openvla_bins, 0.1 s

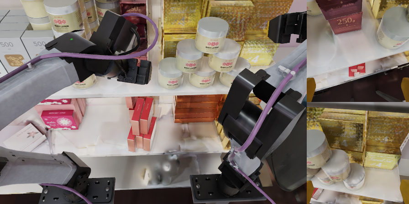R 337 -190 545, -19 -38 91, 98 -15 14, 93. L -73 -92 640, 18 -6 98, 97 16 -17, 92. Camera 567, 0 -67 -75

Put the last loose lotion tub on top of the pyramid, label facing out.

128 128 128 128 128 128 255 126 127 128 129 127 126 255
